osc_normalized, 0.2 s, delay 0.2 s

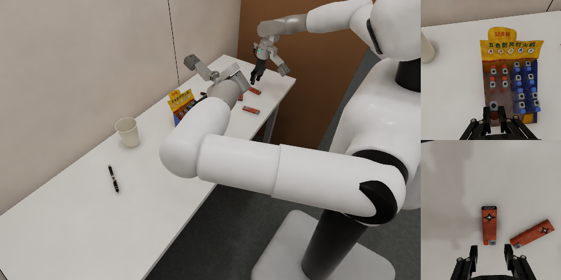R 547 -397 68, 15 -1 -99, 8 100 0, 39. L 558 41 175, 67 -1 -74, -2 -100 0, 12. Camera 64 535 750, 44 -51 -74, -77 -64 -1

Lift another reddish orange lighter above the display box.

[0.001, -0.002, -0.038, 0.000, 0.000, 0.000, -0.11, 0.029, 0.001, -0.033, 0.000, 0.000, 0.000, 1.00]
